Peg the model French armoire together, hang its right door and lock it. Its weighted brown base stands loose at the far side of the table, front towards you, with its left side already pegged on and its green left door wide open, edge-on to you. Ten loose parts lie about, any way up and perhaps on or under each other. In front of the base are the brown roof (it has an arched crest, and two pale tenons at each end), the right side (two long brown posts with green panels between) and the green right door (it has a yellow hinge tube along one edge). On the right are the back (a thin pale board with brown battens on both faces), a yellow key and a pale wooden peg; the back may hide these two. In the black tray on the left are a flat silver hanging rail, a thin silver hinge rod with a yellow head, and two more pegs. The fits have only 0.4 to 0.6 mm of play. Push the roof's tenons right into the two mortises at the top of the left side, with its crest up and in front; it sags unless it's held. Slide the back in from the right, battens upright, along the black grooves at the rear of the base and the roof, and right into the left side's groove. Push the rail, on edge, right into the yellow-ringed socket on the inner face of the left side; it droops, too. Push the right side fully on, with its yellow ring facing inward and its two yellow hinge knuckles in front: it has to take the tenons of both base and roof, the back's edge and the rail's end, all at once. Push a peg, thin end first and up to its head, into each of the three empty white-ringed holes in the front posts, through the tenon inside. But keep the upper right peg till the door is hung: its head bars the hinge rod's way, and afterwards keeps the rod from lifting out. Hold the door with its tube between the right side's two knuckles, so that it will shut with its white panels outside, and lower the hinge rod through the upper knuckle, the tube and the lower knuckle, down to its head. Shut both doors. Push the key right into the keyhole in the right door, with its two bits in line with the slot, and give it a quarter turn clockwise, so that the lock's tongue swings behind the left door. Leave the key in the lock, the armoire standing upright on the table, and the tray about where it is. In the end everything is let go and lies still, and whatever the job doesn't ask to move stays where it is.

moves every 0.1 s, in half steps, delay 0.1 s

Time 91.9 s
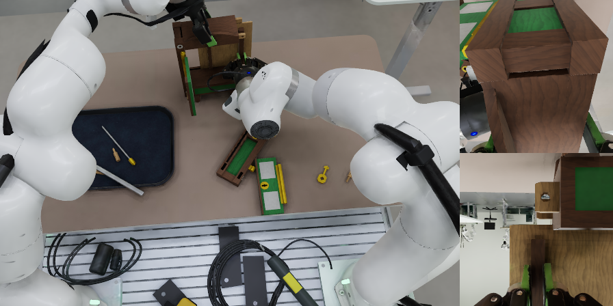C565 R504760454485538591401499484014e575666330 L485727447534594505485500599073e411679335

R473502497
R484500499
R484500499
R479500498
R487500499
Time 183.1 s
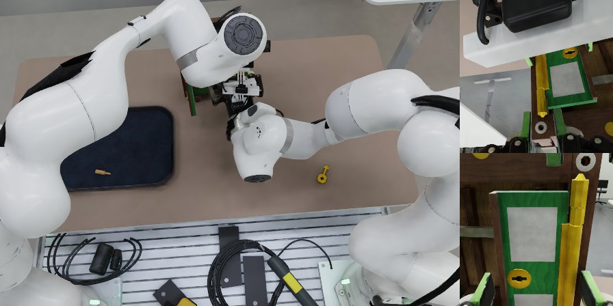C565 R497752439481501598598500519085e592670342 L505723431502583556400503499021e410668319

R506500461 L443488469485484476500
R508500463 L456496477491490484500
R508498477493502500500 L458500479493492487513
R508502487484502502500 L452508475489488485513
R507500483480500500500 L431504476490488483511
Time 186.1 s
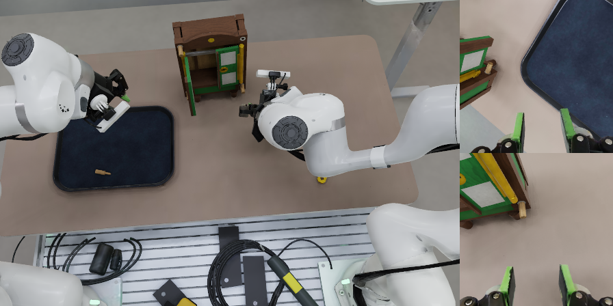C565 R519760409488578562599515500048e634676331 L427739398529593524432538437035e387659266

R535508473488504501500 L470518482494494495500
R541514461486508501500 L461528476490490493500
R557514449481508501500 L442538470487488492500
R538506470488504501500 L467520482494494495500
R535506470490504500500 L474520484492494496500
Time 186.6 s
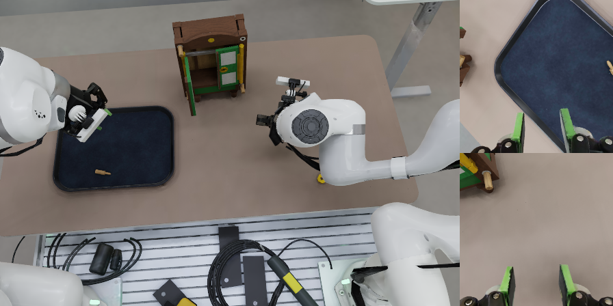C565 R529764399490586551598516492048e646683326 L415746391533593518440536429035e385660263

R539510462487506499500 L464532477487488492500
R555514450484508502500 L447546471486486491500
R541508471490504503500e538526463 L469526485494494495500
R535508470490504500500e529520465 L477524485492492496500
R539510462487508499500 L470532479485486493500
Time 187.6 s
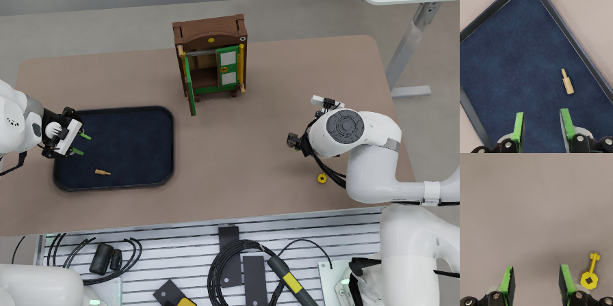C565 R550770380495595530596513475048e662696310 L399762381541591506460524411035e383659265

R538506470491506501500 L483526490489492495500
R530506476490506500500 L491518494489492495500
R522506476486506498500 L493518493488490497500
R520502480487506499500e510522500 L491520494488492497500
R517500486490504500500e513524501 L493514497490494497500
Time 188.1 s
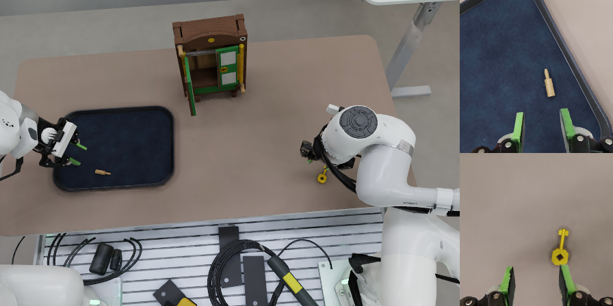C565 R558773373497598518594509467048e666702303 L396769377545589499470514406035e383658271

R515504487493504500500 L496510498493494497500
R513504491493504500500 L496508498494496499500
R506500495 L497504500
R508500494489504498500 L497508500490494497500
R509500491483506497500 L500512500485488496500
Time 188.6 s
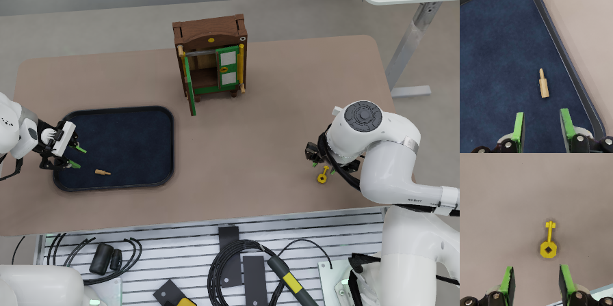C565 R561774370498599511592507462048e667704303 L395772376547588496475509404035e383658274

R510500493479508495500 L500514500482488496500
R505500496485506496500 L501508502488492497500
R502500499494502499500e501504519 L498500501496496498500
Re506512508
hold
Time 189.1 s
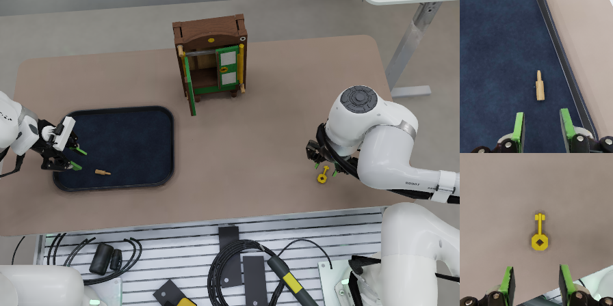C565 R562774368500600500590500457048e666701307 L395774375550586491482500402035e383657279

R502502503
R502502503
hold
hold
hold
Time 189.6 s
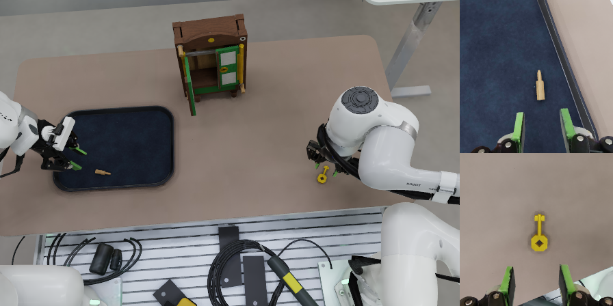C565 R562774368500600500591500457048e666703307 L395774375550586491482500402035e383657279

R500528500 L514526499
R500550500 L526544496
R498552501 L528548497
R500538503 L519532499
R502530503 L513522498
R500530503 L515524497
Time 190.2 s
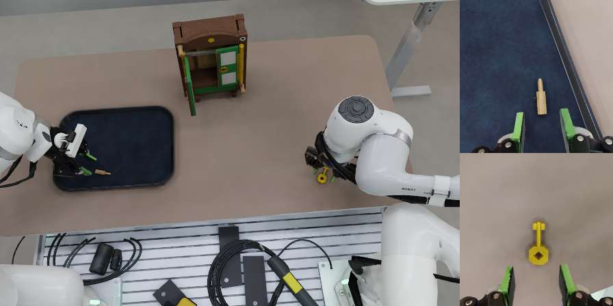C565 R563784368500600500591500458048e666703308 L400783374550586491483500402035e383657283

R500524503 L513522501
R498514501 L506510501
R500510500 L504508499
R500512500 L506510498
R500516503e501504512 L509514499
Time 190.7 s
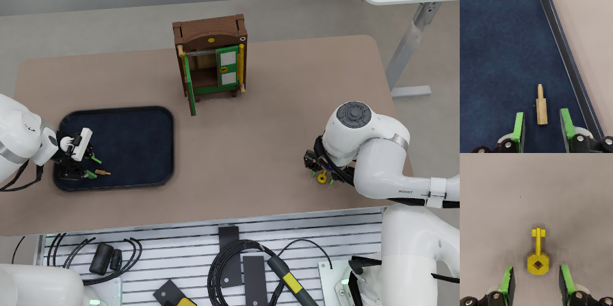C565 R563788368500600500591500458048e666702309 L402786374550586491483500402035e383657286

R498516501e501506514 L508514501
R498516501 L508512501
R498508501 L504508499
R498504501500502500460 L503504500500502500465
R500500500500502500460 L500500500500502500465
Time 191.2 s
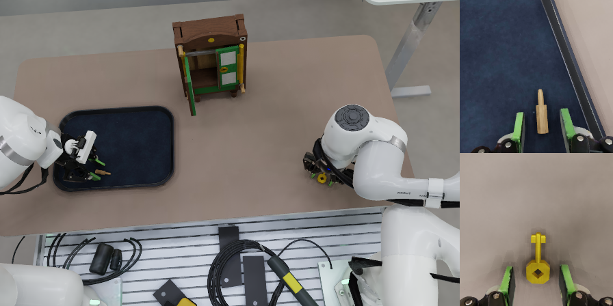C565 R563791368500600500591500458047e666703310 L404789374550586491482500402033e384657288

R500500500500500500460 L500498500500500500468
R500500500500500500464 L500498500498500501477
R502498499499500498473 L500498500500500500487
R502498499499500498477 L500498500500502500490
R502498499499500498477 L500500500500500500490
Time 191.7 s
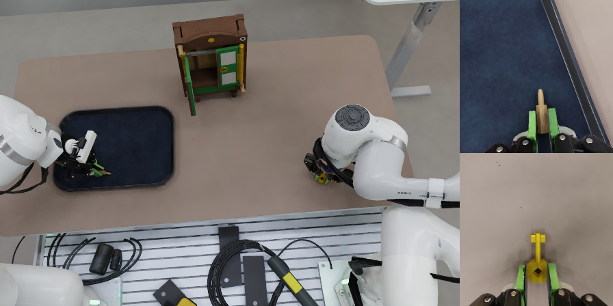C565 R563791368500600500590500457023e666703310 L404789374549586491482500402010e384657288

R500498500500500500477 L500500500500500500490
hold
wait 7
R497458500 L500464500498496501490
R494416502 L502426499498492504490
R470428509 L508426494496484505490
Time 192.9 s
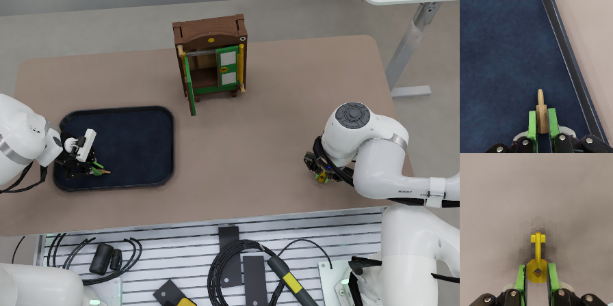C565 R562785368500600500590500457023e665702311 L404785374549587492484499401010e384657285

R444474515 L513462491496478508490
R428502517 L515492494497478510490
R432500522 L523480498497478510490
R438502523 L528466497496476508490
R438506520 L529468496497478507490
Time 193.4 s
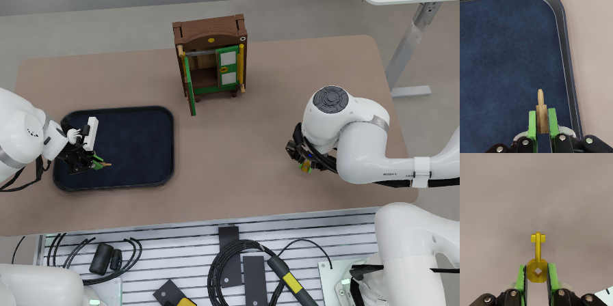C565 R548779372500600500591500458023e657694324 L408774374544590498504496400010e385658270

R434506521 L536470499499478508490
R432504522 L543470501499476508490
R435506522e432462546 L547468503497476507490
R442516519e434466538 L551468505499476506490
R450526516 L554464510499476506490
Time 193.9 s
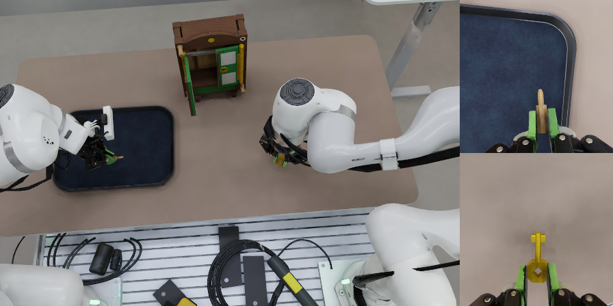C565 R531780378500600500591500458023e642686338 L419765374538592505526495403010e387661260

R453530514 L559464510499476506490
R473526510 L555466512498478504490
R493522507 L555468515501478504490
R504522502 L562466517501478504490
R503516500 L536482509500486503490
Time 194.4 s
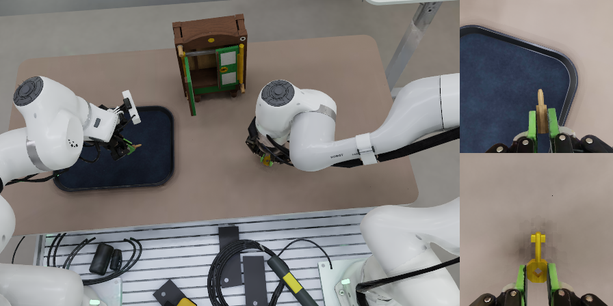C565 R524786380500600500591500457023e632682344 L434756377532594513546497411010e390662256

R500512500 L533484511500488503490
R498510501 L540478518500482503490
R498514501 L566466524501478504490
R500512500 L538482512498488504490
R500508500 L529486516500488503490
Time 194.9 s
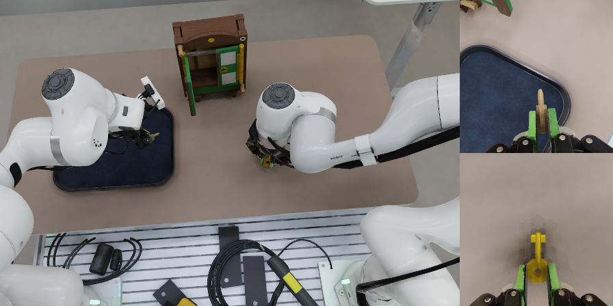C565 R524788380500600500591500458023e632682344 L446749381528594518558498419010e394662258

R501506502 L542480521498482501490
R501508502 L566468527502480503490
R500508500 L537484518500488503490
R500506500 L528488519500488503490
L544482523501482502490
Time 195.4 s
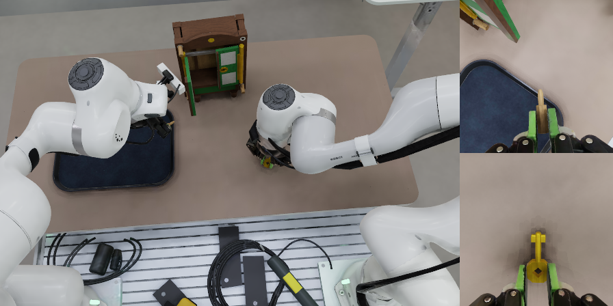C565 R524789380500600500591500457023e632682344 L456743386524595522569499428010e398660262

L567472531502480503490
L536486519500488503490
L528488522498488501490
L544482527502482499490
L566474534504480502490
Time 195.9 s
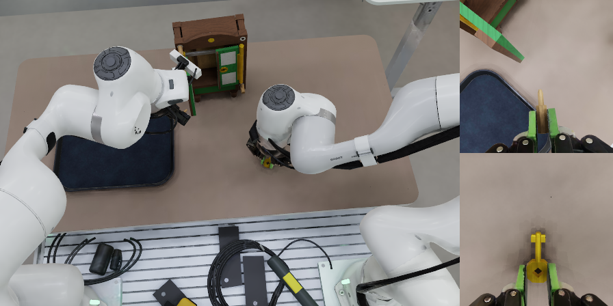C565 R524790380500600500590500457023e632683345 L467738391520594526579501439010e401660269

L535488522500488503490
L530490525501488502490
L544484530503482500490
L566478537503478500490
L535488524500486500490
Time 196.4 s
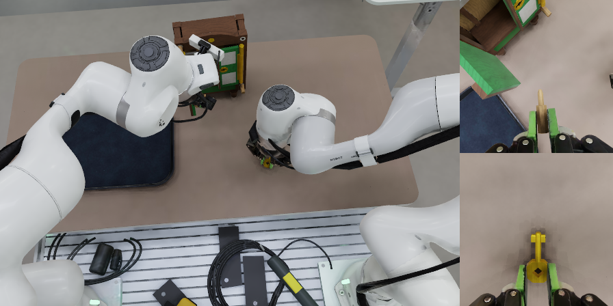C565 R524790380500600500590500457023e632683345 L480733398515594532587503452010e404659279

L530490528501486502490
L544488530503480500490
L565478539504478499490
L531488529500486500490
L530492528503484500490
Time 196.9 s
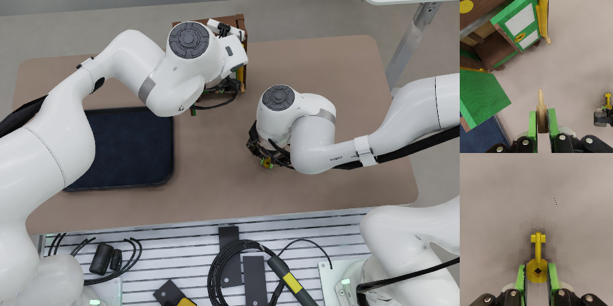C565 R524790380500600500590500457023e632683345 L491729407510593536594503466010e403660296

L542488531504478499490
L552484539506478498490
L542488548503474498490
L540486542509472499490
L537486528507478500490
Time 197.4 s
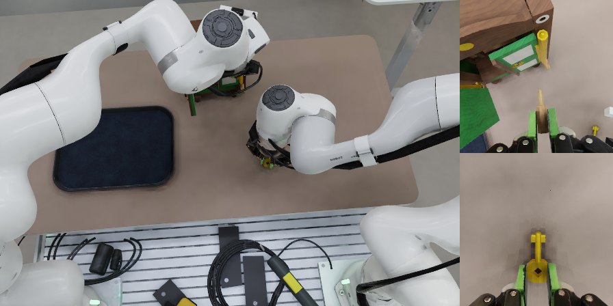C565 R524790380500600500590500457023e632683345 L501726416503591542599503486010e401666318

L524492527506478498490
L515494531505478496490
L519496526506480498490
L513498515504488499490
L503498515503492500490
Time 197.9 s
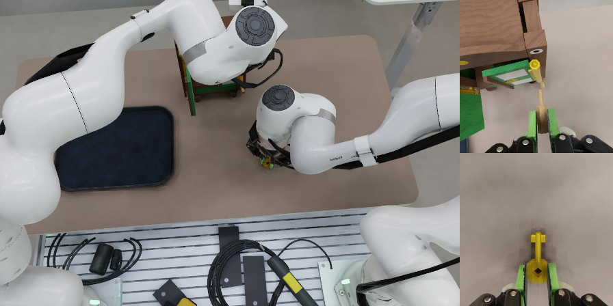C565 R524790380500600500590500457023e632683345 L507725423496588547600501505010e408672326

L499498516502492499490
L501502519502492499490
L503502515502492499490
L502500513502492499490
L501498514502492499490
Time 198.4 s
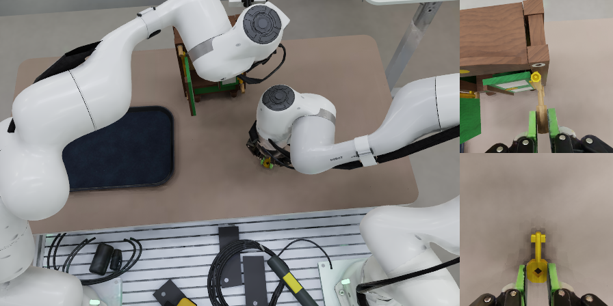C565 R524790380500600500590500457023e632683345 L508725427494587549599500512010e411674329

L501500512
L502502506
hold
hold
hold
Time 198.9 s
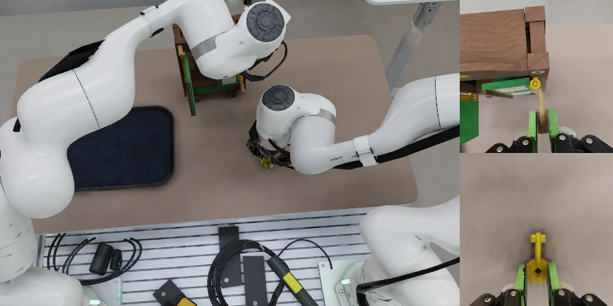C565 R524790380500600500590500457023e632683345 L508725428493587549599500515010e412676330

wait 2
R500500500500500500516
R500500500500500500516
R500500500500500500516
R500500500500500500510
hold
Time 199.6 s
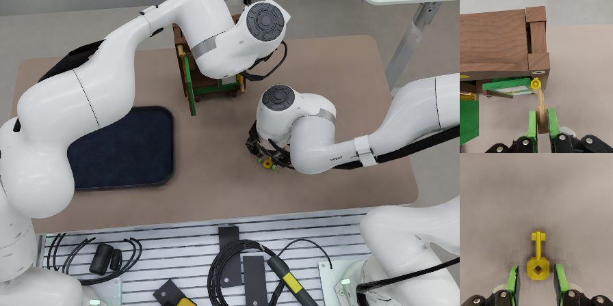C565 R524790380500600500590500457039e631682345 L508725428493587549599500515010e412676330

hold
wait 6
R500498500513500493500 L498500511
R500494500525500490500 L496500522
R498496494531500485500 L495500523
R500500497529500486500 L497500517
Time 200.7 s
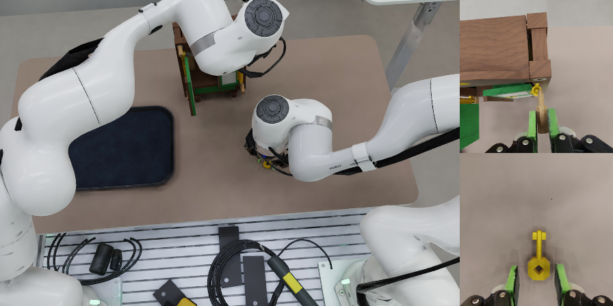C565 R524789380506599512591500458040e628679343 L507725431493587549599500515010e413677331

R503502500528500487500 L500498510
R502500499528500487500 L500498510
R500500497529502486500 L500500510
R499500498529502486500 L498500511
R499504498517500493500 L498498514
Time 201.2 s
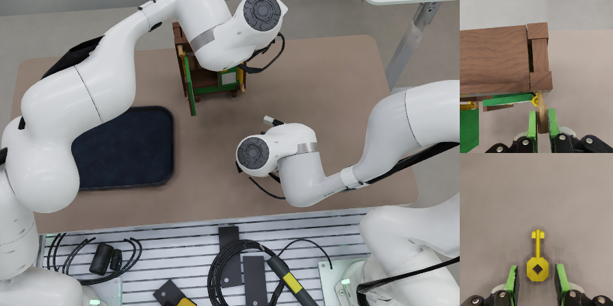C565 R524789380518591537590500457040e616670336 L507725434493587549599500515010e413678333

R503506500 L499500516
R505504504 L498500511
R503504500e495496494 L497500510
Re491494491 L497500512
L498500514
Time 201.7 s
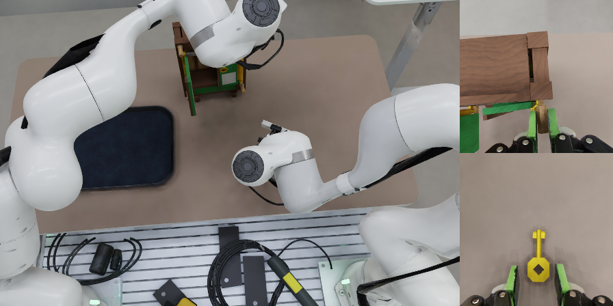C565 R524789380519589542590501457040e612668334 L506725436493587549599500515010e414679334

L500500507
L499500498
R500500500499500498461
R502500499499500498461
R500500500500500500464
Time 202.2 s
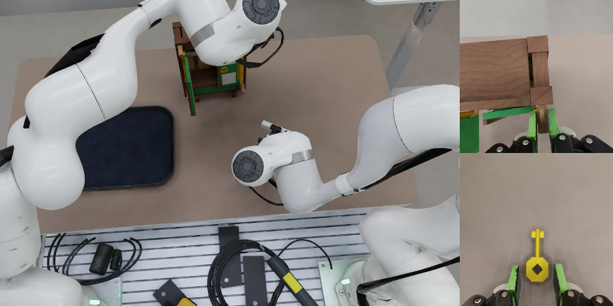C565 R524790380520589541590500457032e611667333 L506725437493587549599500515010e414680334

R500500500500500500473
R500500500500500500478
R500500500500500500478
R500500500500500500478
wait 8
L500500500502500499514
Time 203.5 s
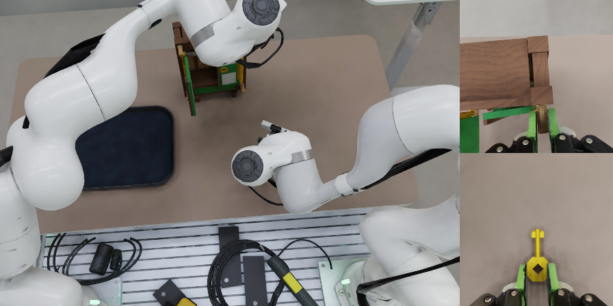C565 R524789380520589541590500457023e611667333 L506725437493587549599500515010e414680334

L500500500502500499511
L500500500500500500511
L504500499
L504500499
hold
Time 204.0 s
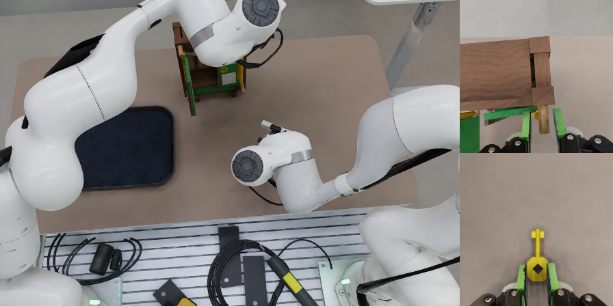C565 R524789380520589541590500457022e611667333 L506725437493587550599500515021e414679334

hold
hold
hold
R502504499500500500481
R500504497500500500487
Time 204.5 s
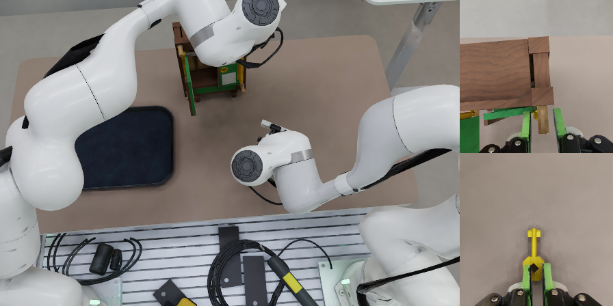C565 R524789380520589541590500457010e611667333 L506725437493587549599500515021e414680334

R502504499500500500494
R502504499
hold
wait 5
R502472499498498501500 L503492488
R503442500498494501500 L504484475
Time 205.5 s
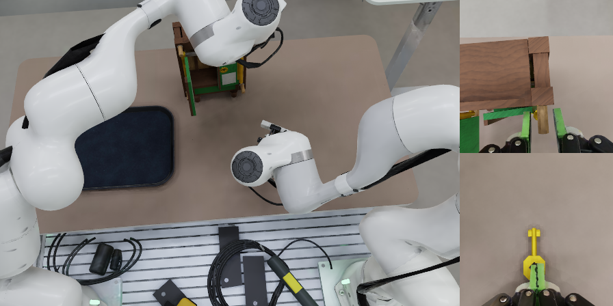C565 R524789380520589541590500457001e613667333 L506724437493587549599500515021e414679333

R502420503498492501500 L504478468
R514428517499482498500 L484480460503506500500
R521436526499472498500 L469484453504512499500
R524448527500476503500 L462488461503512498500
R529452531500480503500 L453500472502510499500
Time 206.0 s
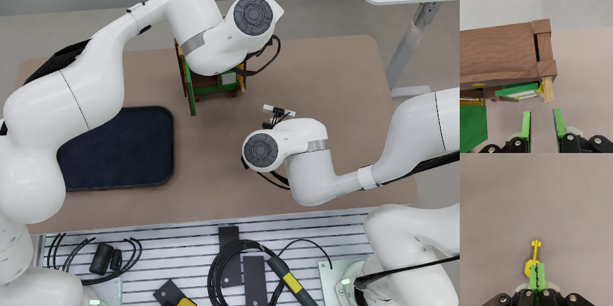C565 R527773383513590542596499472001e629674333 L504719428496586551600499509021e408671325

R528448532502478499500 L444512484502510499500
R531438539502478499500 L430516484503510500500
R524458527500486500500 L452508485503506500500
R523462525501486502500 L458508483502506499479
R523452528503480500500 L446512487502508499479
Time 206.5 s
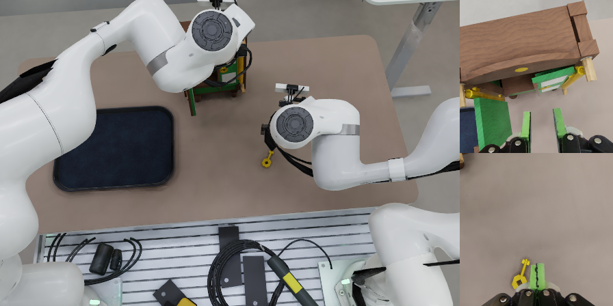C565 R534762391505590543599500489001e645684329 L491720423500585552600499501020e401662308

R536438540503476500500 L423514486503508498482
R529460526500486500500 L455506486503504500491
R513474515502486499500 L459508485502504499500
R507474513503478498500 L445510488502508499500
R516466523504476502500 L421510486504508499500
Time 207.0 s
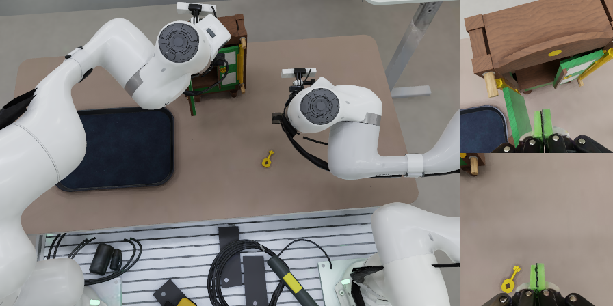C565 R538753397498590544600499507001e653691327 L477723420503585553600499495000e402659292

R518478514501486502500 L455506486
R506492505 L465508486502506499500
R497496500 L446514490502512499500
R500494503 L422518484506514498500
R504494505 L457510484504506499500
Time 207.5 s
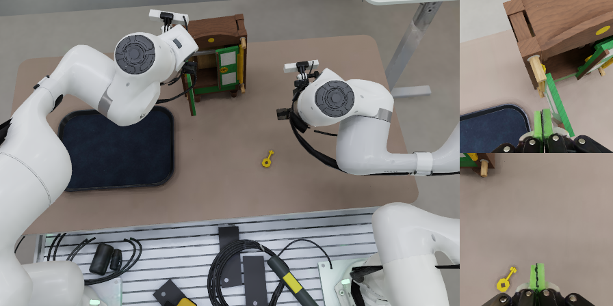C565 R540750398493590544599500516001e657695326 L462726417508583555599500486000e401658280

R502494503 L503530493502504499500
R501494502 L526550506502506499500
L521560509503506498500
L519530509
L525500507
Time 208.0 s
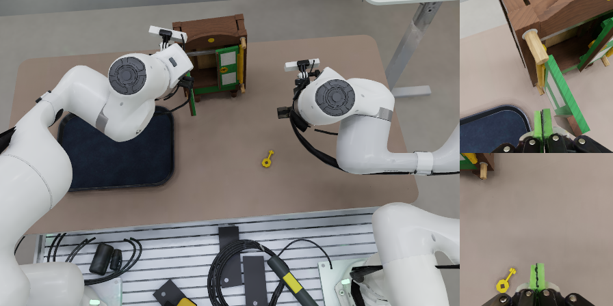C565 R540749399493589544599500515001e657695326 L464736416512582555598499480000e401658280

L541492510
L551500513
L552502521
L544498527
L535498534
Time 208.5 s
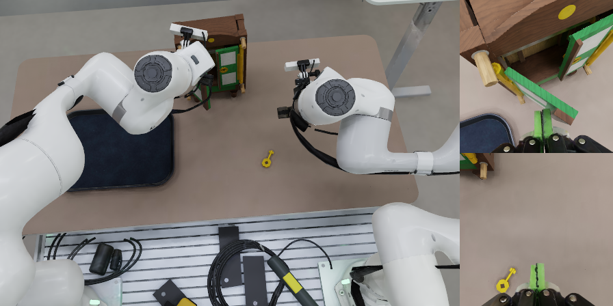C565 R540749399493589544599500515001e657695326 L476736419512582556598499480000e402658289

L530500535
L515500521
L508498521
L505498521
L507500527
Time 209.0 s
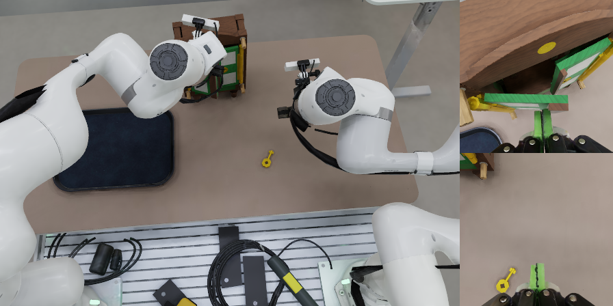C565 R540749399493589544599500515001e657695326 L481736425511582556598500480000e400659300

L505502524
L503500518
L503498510
L501500512
L501500514
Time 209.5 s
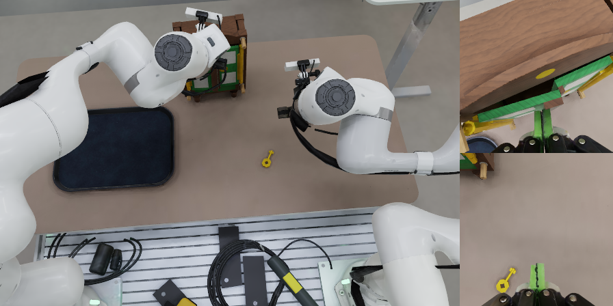C565 R540749399493589544599500515001e657695326 L483736430512582556598500480000e399661307

L500500517
L499500513
L498500504
hold
L498498504
